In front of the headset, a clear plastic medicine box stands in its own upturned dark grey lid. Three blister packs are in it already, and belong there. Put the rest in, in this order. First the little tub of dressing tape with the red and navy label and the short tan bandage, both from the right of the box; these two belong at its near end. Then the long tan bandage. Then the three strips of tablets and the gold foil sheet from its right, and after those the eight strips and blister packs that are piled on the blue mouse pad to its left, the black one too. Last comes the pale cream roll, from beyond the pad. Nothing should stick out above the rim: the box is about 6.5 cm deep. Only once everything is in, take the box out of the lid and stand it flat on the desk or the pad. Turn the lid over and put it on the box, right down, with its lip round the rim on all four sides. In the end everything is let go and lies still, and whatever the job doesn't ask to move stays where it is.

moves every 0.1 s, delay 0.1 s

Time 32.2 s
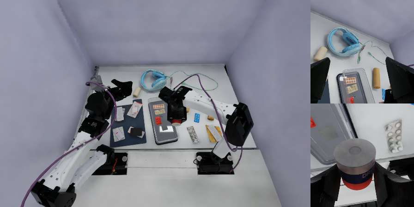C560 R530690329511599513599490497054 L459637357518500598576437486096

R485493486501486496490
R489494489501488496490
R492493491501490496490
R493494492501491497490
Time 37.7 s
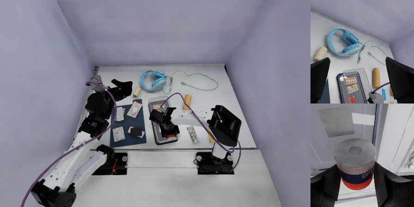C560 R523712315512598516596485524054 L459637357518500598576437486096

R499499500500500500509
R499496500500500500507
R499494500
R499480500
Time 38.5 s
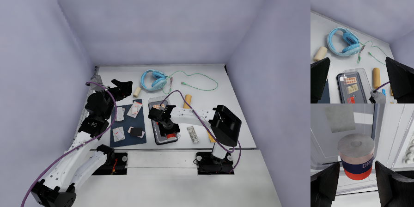C560 R522706316512598515596484523062 L459637357518500598576437486096

R516440504502503501500
R533459509502505500511
R542474515503506499511
R548486522504507500508
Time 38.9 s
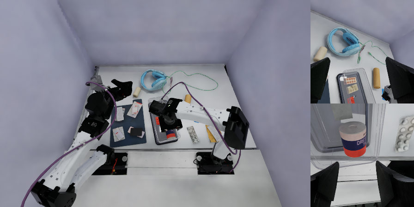C560 R524692318509598517597487520068 L459637357518500598576437486096

R539492515503504499500
R537494516504502499500
R536494520506502500500
R543495524507503501500
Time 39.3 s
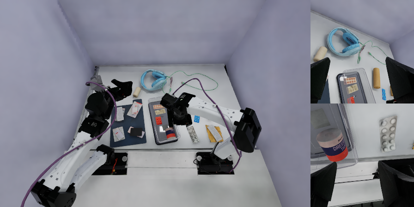C560 R536691322511598516598487512073 L459637357518500598576437486096

R533494522507502501500
R531493524508501502500
R531495525509501502500
R539497527508502502500
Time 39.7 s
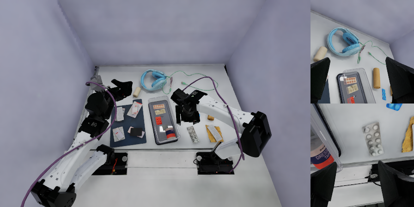C560 R546691327511598517599488505073 L459637357518500598576437486096

R532495523508502501500
R530494524508501501500
R530495524508500501500
R538497527508502502500
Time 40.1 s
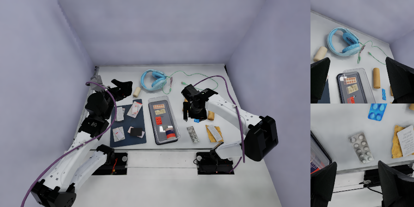C560 R557691333511597520599489499073 L459637357518500598576437486096

R531496523507502502500
R528495523508500502500
R528495524508500503500
R535496527508501503500
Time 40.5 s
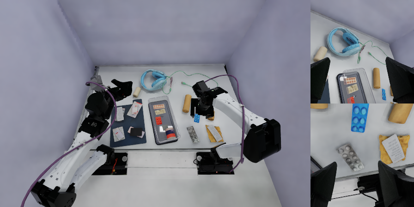C560 R567691339511597523599490492073 L459637357518500598576437486096

R529495523508501502500
R527494523508500502500
R528495524508500502500
R535496528508502503500
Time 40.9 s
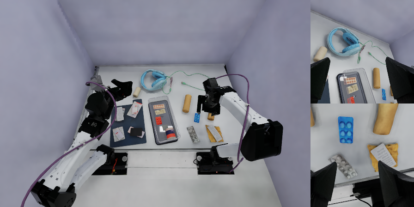C560 R577692344511596525599493486073 L459637357518500598576437486096

R530496525508502502500
R526501525507500502500
R522503526508498501500
R523505526508499501500
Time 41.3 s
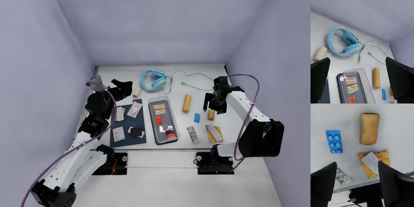C560 R587693348510596527598495479073 L459637357518500598576437486096

R523506525508500501500
R517504521507499500500
R512505517506498500500
R509506515505498500500
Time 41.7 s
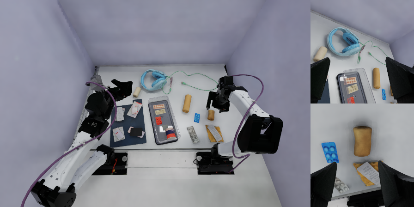C560 R593695353510595530597497476073 L459637357518500598576437486096

R508507513505498500500
R508507512505499500500
R508506511505499500500
R508505512505499500500
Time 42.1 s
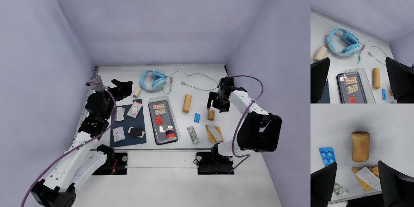C560 R595698354510595531597498476073 L459637357518500598576437486096

R508505512505499499500
R506503511504499499500
R505501509504498499500
R504498509504498499500
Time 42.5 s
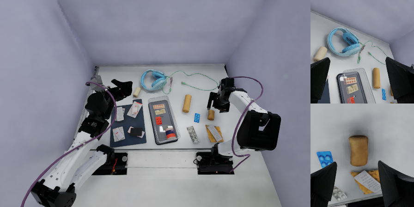C560 R596700355510595531597498475073 L459637357518500598576437486096

R504497508504498499500
R504497508504499499500
R503497507504499499500
R503497507504499500500
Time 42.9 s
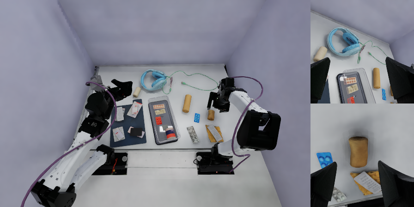C560 R596700356510594532597498476073 L459637357518500598576437486096

R502498505
R501498503
hold
hold
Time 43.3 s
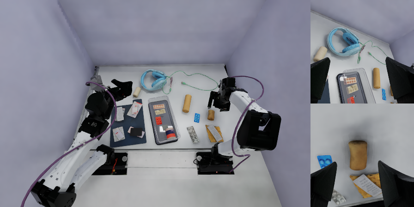C560 R597700357510593535597499476073 L459637357518500598576437486096

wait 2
R500504500494500501500
R500508501487501503500
R500512501481501505500
R500513501477501506500
R500513497476502507500
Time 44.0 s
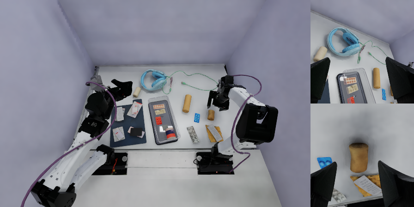C560 R597703359507596526597499477073 L459637357518500598576437486096

R499512493474502507500
R499514491478502506500
R498516488482501505500
R497518486488501504500
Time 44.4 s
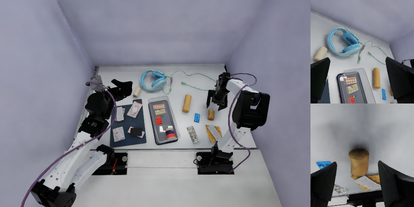C560 R598708361502600507597499476073 L459637357518500598576437486096

R498518490492501502500
R499518493495501501500
R499521494496500501500
R499518494496500501500
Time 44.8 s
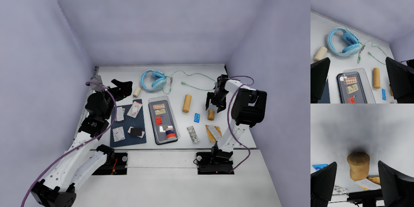C560 R598713360501600502597500476073 L459637357518500598576437486096

R499513495497500501500
R499507496497501501493
R499504495497501501493
R499503495496501501483
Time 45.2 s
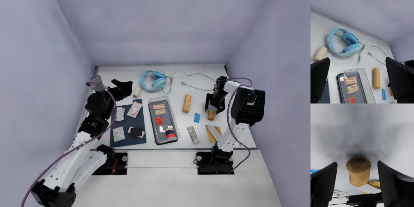C560 R597716360500600501597500476069 L459637357518500598576437486096

R499502494496501501488
R500501495496501501475
R500499495497501500483
R500497496498500500477
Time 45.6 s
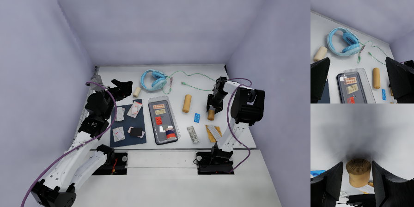C560 R597717359500600500597500475044 L459637357518500598576437486096

R499495498499500500487
R499495498499500500490
R499495498499500500491
R500482498499500500491
R499470498
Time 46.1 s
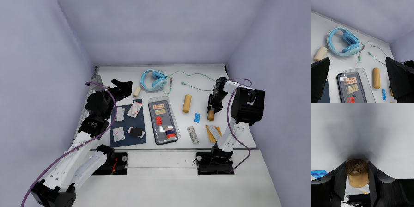C560 R597717359500600499597500475035 L459637357518500598576437486096

R499448499
R498430500
R484424495502498500490
R469426487501496500490
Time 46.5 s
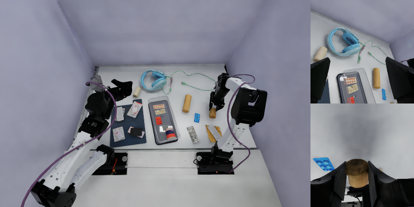C560 R598706360500600498597500475035 L459637357518500598576437486096

R457449477499494501490
R448469473496493502490
R449484474497493502490
R465492480497497501490
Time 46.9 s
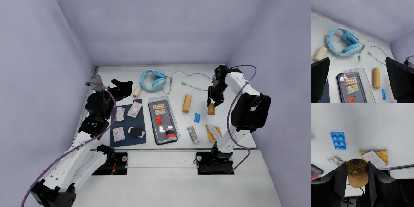C560 R586691357499600500599501483035 L459637357518500598576437486096

R466494481498497501490
R464494483500497501490
R458494480501496501490
R465493484501497501490
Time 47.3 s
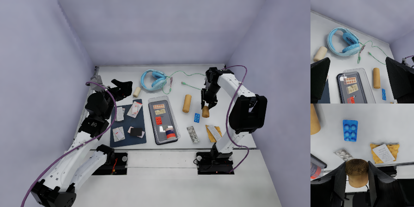C560 R576691352499600497599501489035 L459637357518500598576437486096

R465492486502497502490
R464494487502498502490
R458495484502496501490
R465494487502497501490
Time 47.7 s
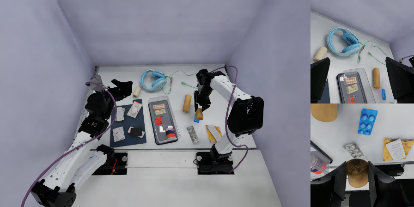C560 R565691347498600496600502495035 L459637357518500598576437486096

R465494488503497501490
R465494488503498502490
R458494486503497502490
R465494489503497502490
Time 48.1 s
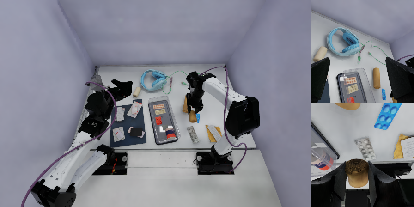C560 R554691343497600495600503501035 L459637357518500598576437486096

R464494490503497502490
R463495492503498502490
R456495491503496502490
R462495494503497502490
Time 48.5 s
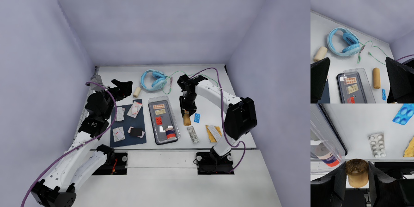C560 R544691338497600495600504507035 L459637357518500598576437486096

R461497494503497502490
R461498493502498502490
R454497491502496502490
R462497493502497502490
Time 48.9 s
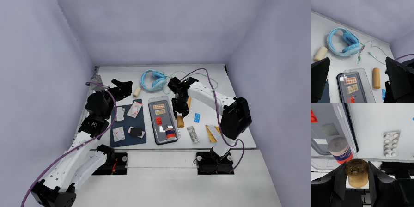C560 R533690335496600496599505512035 L459637357518500598576437486096

R462497492502497502490
R462497491502497502490
R454497490502496502490
R463498490501496502490
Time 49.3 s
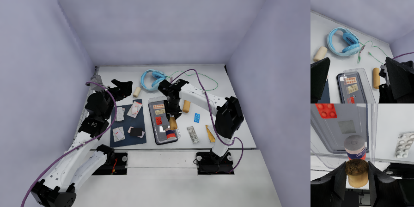C560 R521690332495600496598506518035 L459637357518500598576437486096

R463500488501496501490
R464501488501497501490
R465499490501497501490
R476511491
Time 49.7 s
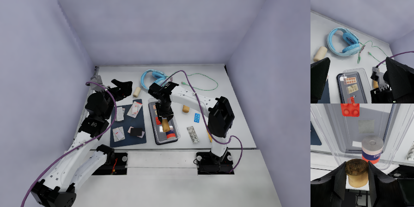C560 R510691329493600496597507524035 L459637357518500598576437486096

R490521493
R499530497
R501536497
R498526500
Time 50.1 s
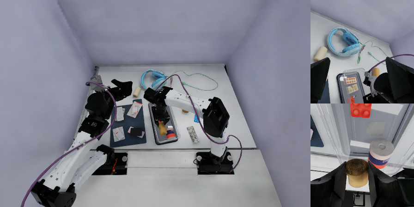C560 R508697326495600495596506527035 L459637357518500598576437486096

R495522501502501503490
R494520501503501503490
R496522499502501502490
R497517499
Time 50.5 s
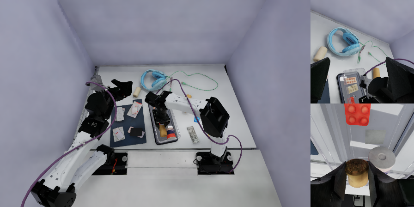C560 R508705325495600495596506526035 L459637357518500598576437486096

R496514501502501502490
R496513501
R498514499
R498513498
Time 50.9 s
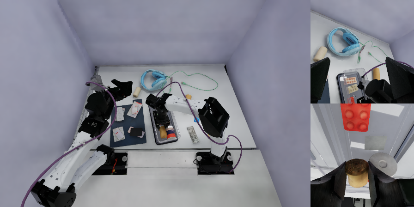C560 R509708325494600496596507526035 L459637357518500598576437486096

R498513498
R498512499
R498511499
R498508499
